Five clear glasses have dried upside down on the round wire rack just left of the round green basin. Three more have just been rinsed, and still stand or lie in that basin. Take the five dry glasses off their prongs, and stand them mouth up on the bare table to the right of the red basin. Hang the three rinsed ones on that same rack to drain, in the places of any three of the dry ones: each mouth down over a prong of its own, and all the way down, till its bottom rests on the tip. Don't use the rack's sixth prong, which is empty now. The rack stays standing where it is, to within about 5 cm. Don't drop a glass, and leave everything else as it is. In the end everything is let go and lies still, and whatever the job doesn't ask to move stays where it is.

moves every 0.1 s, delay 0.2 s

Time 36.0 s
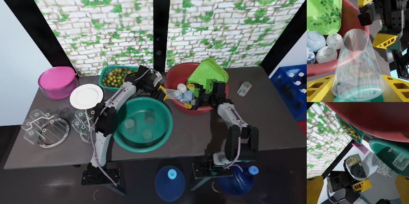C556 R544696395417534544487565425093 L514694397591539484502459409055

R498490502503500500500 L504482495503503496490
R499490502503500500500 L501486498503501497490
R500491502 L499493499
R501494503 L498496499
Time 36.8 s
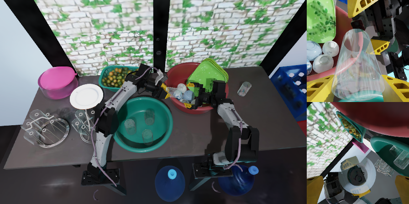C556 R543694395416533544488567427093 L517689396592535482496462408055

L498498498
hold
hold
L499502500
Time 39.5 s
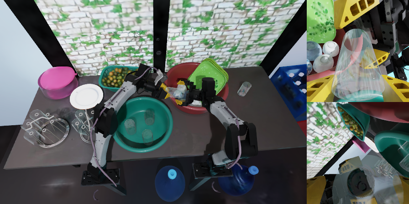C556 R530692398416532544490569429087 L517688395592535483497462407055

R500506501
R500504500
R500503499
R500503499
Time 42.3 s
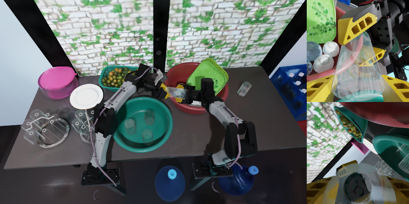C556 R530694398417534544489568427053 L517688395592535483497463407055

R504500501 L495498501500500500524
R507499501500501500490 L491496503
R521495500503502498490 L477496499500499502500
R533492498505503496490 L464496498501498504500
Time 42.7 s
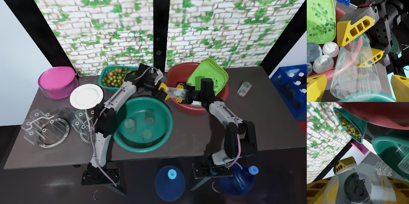C556 R530695398417535544490567426053 L517688395592535482496462407083

R533488498507502496490 L464497499502497504500
R533479495512501492490 L462499493505498506500
R535474492514501489490 L460506485504498509500
R538470495516502487490 L459513484504497512500
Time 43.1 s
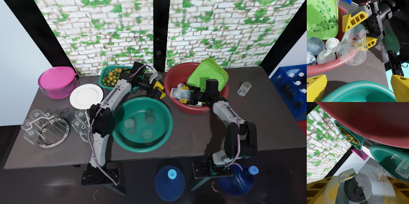C556 R539698398422541547488564424053 L508685395592537484499462408083

R541465498518502484490 L456515486506496513500
R543464500519502481490 L454516485507497514500
R543463501519501481490 L455517485506497514500
R543465501519500480490 L454518485507498514500
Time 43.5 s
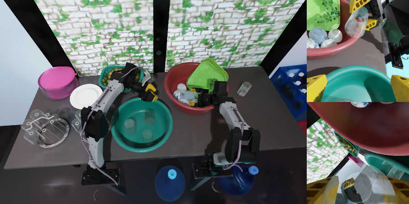C556 R552698394429550550493565425053 L497684389589545487504465406083

R544468500518500479490 L453520484506498515500
R542470500517499479490 L454520484506498515500
R543470501515498478490 L455519484506498515500
R545471502514498478490 L454519482505499515500
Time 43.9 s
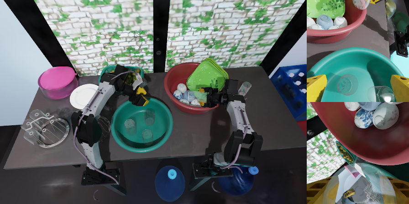C556 R566696393440558555503570428053 L484685384584555493511472405083

R547474504514498478490 L454520481505499516500
R548479505512497478490 L453520481505500516500
R548482505510496478490 L452521480505500517500
R546482506509495478490 L454520481504500516500
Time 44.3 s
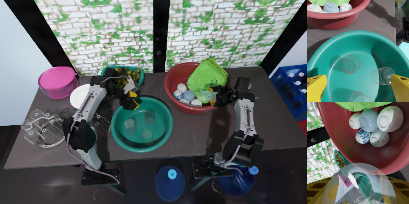C556 R580692392452565559516572433052 L471686379577564499516480403083

R547482507509495478490 L454521480504500516500
R547483508509494478490 L453521478503500517500
R546484508508494479490 L454521478502500517500
R546486509508493480490 L454520477503501517492
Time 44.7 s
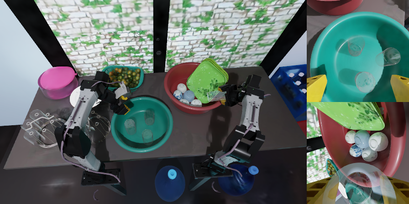C556 R594691393463571559530570435052 L458687374568573505519489402083

R547487510507493480490 L453521477502501517492
R545488510507493481490 L454521476501501517500
R545490510506493481490 L454521476501501518500
R546491510506493481490 L454521475501501518500
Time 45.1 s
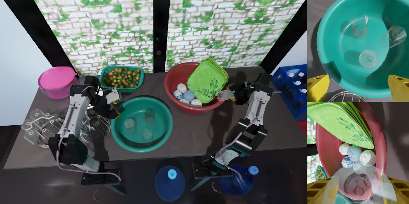C556 R608691395472575560544565438052 L445688369558581512522499402076

R545491511506493482490 L455521474500501518500
R546493511506493482490 L455520473499501519500
R546494512506493481490 L455521472498501519500
R546494513506493482490 L456520473497500518500
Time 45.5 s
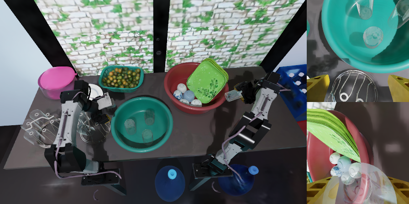C556 R621693398480578559556559441052 L432689363545587519523509403076

R546495513506492482490 L455520472497500519500
R547496514506492481490 L454520472497500519500
R545497513506492482490 L456520472496500519500
R545499513505492482490 L456520473496501519500
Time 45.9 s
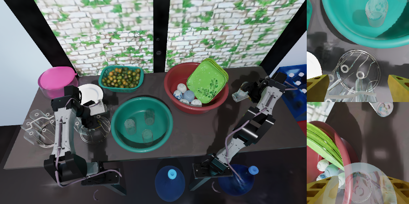C556 R634697402487579559567551446052 L419690357530592524523518404076

R546500514505492482490 L456521474496501519500
R544500514505492482490 L458520476496501518500
R543501513505492482490 L464522479496502516500
R544503514505491481490 L469524483496503513500
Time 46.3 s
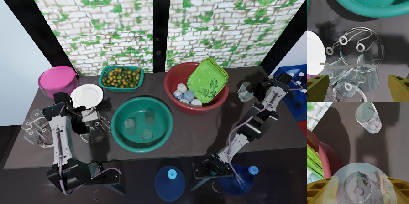C556 R646702406493580560576542451052 L406692351512595528522525406076

R543502513505492482490 L474526485496503510500
R542505514504491481490 L483523487494502507500
R542506514504491481490 L492520488493502504500
R540506515504491481490 L495517489493501502500
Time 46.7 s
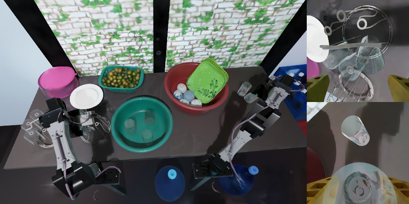C556 R657709410500580561585532458052 L397694349500595533517532407076

R537506515504490481490 L496517490493500501500
R533504515504491482490 L496516490494499501500
R529501514504491483490 L496516490494499501500
R525498512504492485490 L497512492495499501500
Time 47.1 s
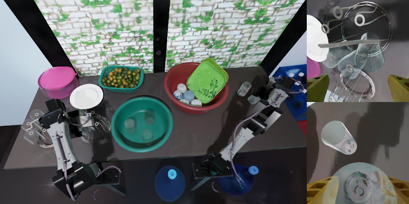C556 R666717415505579562592520467052 L397695348499595532514532406076

R523493510504494487490 L498507496497499500500
R520491510505495488490 L499504498
R518489510505496489490 L499502499
R516489509504496490490
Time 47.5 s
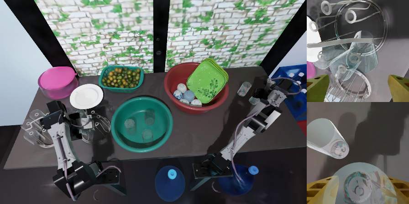C556 R670723419508578562596511474052 L396698346498596528514528405076

R515490509504496492490
R515489510504496491490
R514488511505497491490
R513486510505497492490
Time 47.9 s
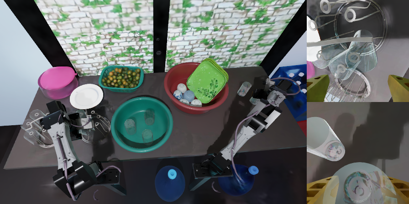C556 R672725420510577563597506478052 L396698346498596528515528405076

R512485507504498493490
R511485505504498494490
R511484505504499495490
R511483505504499495490
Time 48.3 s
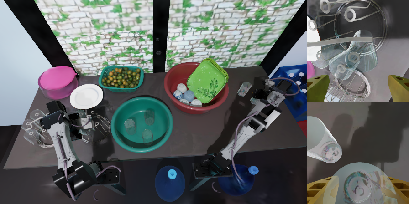C556 R673726421511576564598503479052 L395698346498596528515528405076

R511483505504499495490
R507485504504499496490
R504491503502499498490
R502495500
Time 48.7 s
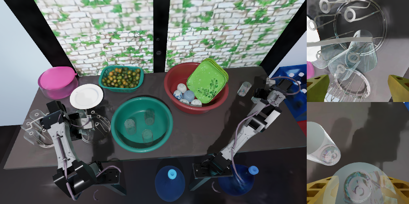C556 R675724423513574565598500480052 L395698346498596527515527405076

R501496500
hold
R499502498
hold
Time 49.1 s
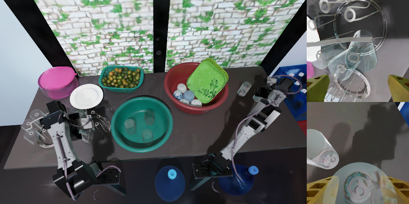C556 R675721424514573567598498481052 L395698346498596527515527405076

hold
hold
hold
hold
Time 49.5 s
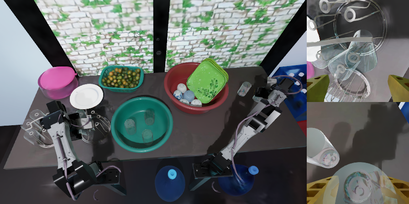C556 R675722423513573567598499481052 L395698346498596527515527405076

R499509500501500498490 L503510503498502503500
R499515500501500497490 L504519506497502505500
R497522497500500497490 L503522507496502507500
R494520494 L500514504497499506500
R495514495 L497511503498498505500
R497509497 L495510504499497503500
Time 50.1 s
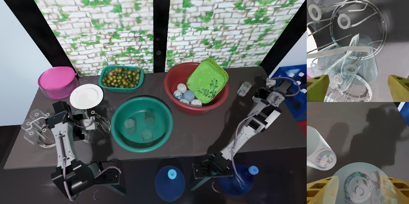C556 R676725424515571569598497481052 L397704348497597525510525404076

R497510497 L496511504500498503500
R497512496 L497510503500498502500
R497513496 L497509503500498502500
R497514496 L497507504500498502500
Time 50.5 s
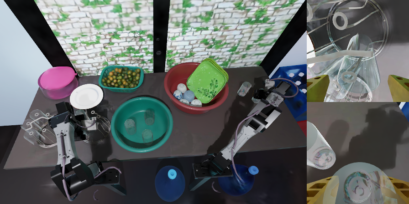C556 R676727424516571569598496482052 L397708349496597524511524404076

R497515496 L497507504500498502500
R496516496 L498507503500498502500
R496516496 L498504502500498502500
R496515496 L498502502
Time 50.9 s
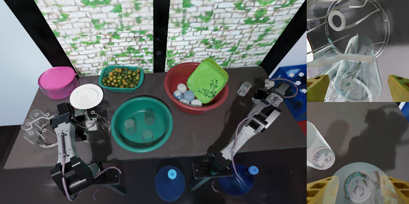C556 R676727424516570569598495482052 L396710349496597524511525404076

R496515495498501501490 L498500502500498503500
R496514496 L498500502500499503500
R496514495497501502490 L498500502
R497509496 L498500502
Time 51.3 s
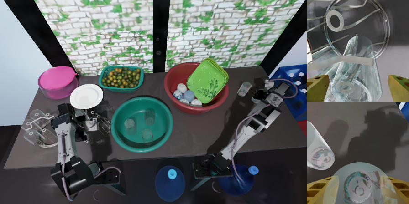C556 R676728424516570569598495482052 L396711349495597524512524404076

R499505498
R499504498
R499502499
R499502499
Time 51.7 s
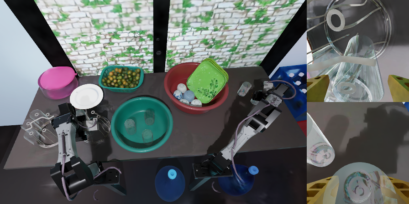C556 R676730423516571568598496481052 L396711350494597524512525404076

hold
hold
hold
R499502501
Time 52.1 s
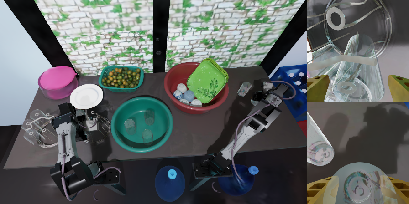C556 R676731423516572568598496481052 L396711350493597524512525404076

R500505500
R500508500
R501510501
R500510500
R499510500
R499510499
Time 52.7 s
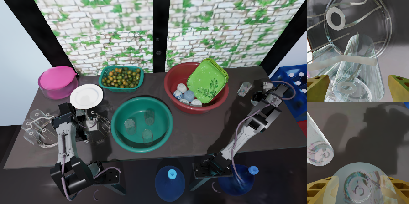C556 R676731423516571568598495481052 L396711350493597524512525404076

R499510499
R499510499
R499510499
R499510499
R500500500500500500490
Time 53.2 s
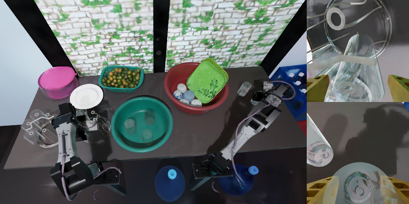C556 R676731423517571569598495481052 L396711350493597524512525404076

hold
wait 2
R500500500500500500532 L500500500500500499460
R500500501500500500532 L500500500500500499460
R501495499500500500526 L500499500500500500460
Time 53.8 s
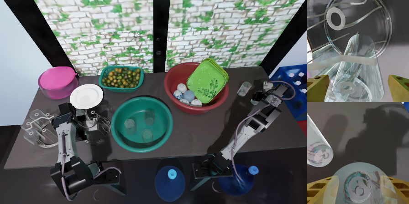C556 R676731423517571569598495481055 L396711350493597524512524404065

R501489498 L500499501500500500460
R499473491 L499488499500500501460
R497456485 L498476497499499502490
R495434479503501499500 L497457495498499503490
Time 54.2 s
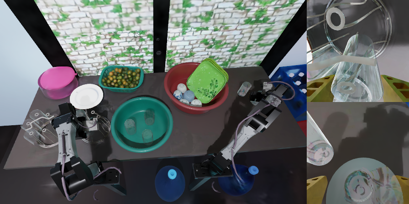C556 R675733422516572567598496481084 L396711350493597524512524404055

R499430486505501496500 L494460501501499505490
R498418486507502496500 L493453502501499506490
R479426485503503502500 L495446498497499507490
R465426484501505508500 L495433499497498509490
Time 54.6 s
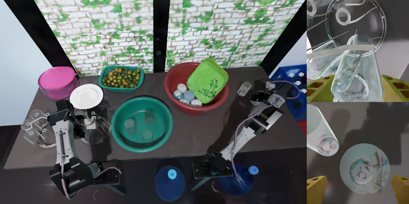C556 R673725416514575564598500479084 L397704347494598518512519403055

R475435493503505504500 L494449503501498508490
R476442495504505504500 L496457505504496508490
R470452494502505507500 L500460502504495506490
R467454491501505509500 L503455502506494506490
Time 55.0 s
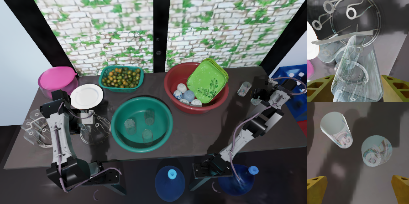C556 R665714410508580560596509475084 L397688346490599513511514402055

R464451492502505508500 L509454503513493504490
R462452492503505509500 L516457502518491502490
R459455492503505510500 L523462502520491497490
R456460492502505511500 L528464501520490493490
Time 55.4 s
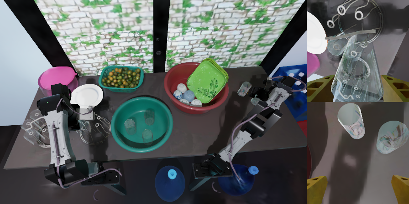C556 R655709406501584555593519470084 L401678347488598518512519403055

R455465492501504512500 L532470504518490488490
R454467492501504513500 L536477508516490484490
R454468492501504514500 L538485510512491481490
R453469491501504514500 L538490511509491479490
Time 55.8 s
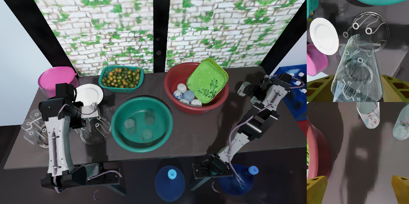C556 R643703402492586551588530464084 L411671348493595531519532407055

R453469492501504514500 L539495511505492478490
R452470492501504514500 L540499513502492478490
R452472492501504514500 L541502513499493477490
R451473491501503515500 L541504513497493477490
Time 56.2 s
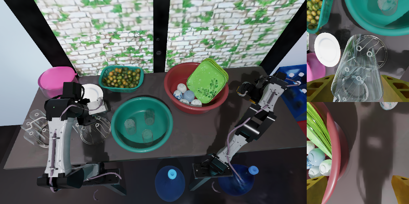C556 R630700399480586547581541459084 L422670352508592538530534411055

R451474491500503516500 L541504512496493478490
R451474491499503516500 L541503511496493478490
R451475492499503516500 L541504511495493478490
R451475491499503516500 L541504511494493479490
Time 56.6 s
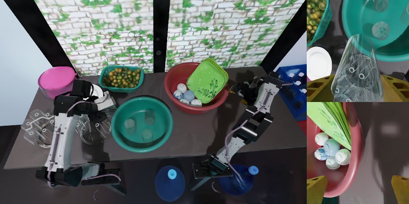C556 R617698396468584543573551454084 L435672356525589537539526412055

R451476490498503517510 L541504510493494479490
R450476490498503517510 L541504510492494480490
R450477491497502518505 L540504509492494480490
R450477490496502518500 L541504509492494480490
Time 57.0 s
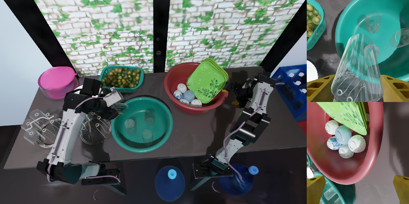C556 R603696393455581538562559449091 L447675361540585535547513413055

R451478490496502519500 L540504508491494481490
R451478490495502519500 L540504508490495481490
R450477490495501519500 L540505509490495481490
R450477490494501519500 L540504508489495482490
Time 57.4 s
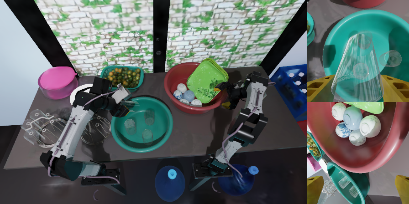C556 R589695391442575532551564443093 L460677365553578532552500415055

R450477489493500520500 L540504507489496482490
R451477489492500521500 L541503507489496482490
R451480492492500521500 L540503507489496482490
R452482494491499521500 L540503507489496482490
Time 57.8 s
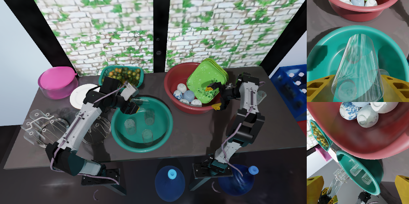C556 R574694389429566524539566436093 L472680370565571529554485417055

R452482495489499522500 L539503507489496482490
R453482497490498522500 L539502506488496483490
R453485499489497522500 L539502506488497483490
R454487500488496522500 L538501507488497483490
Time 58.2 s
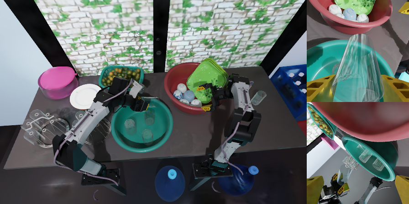C556 R559693387417554514529564428093 L485682375575560527553470420055

R467488501491498516500 L526500503490498487490
R471488502493497515500 L523499502491498488490
R474488502494497514500 L523497503493498488490
R473490503494496514500 L524496504494499488490
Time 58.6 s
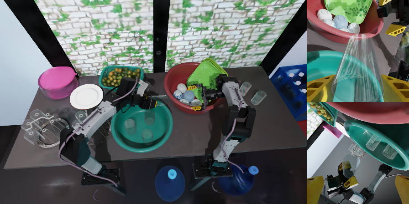C556 R547693387409540505522559422093 L495684378582551525550456425055

R480489502496498511500 L517499501493499492490
R483488502498498509500 L514499501494499493490
R485488501498498509500 L514496502496499492490
R485490501498498508500 L514495502497500492490
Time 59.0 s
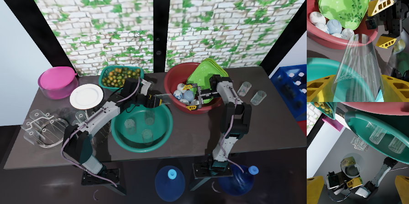C556 R540694388405532500519556419093 L502685380587544525547448428055

R486491502499498508500 L512497501497500494490
R487490501498498507500 L511497501497500494490
R488492500498498507500 L511496501498500494490
R488492501498498507500 L511496501498500494490
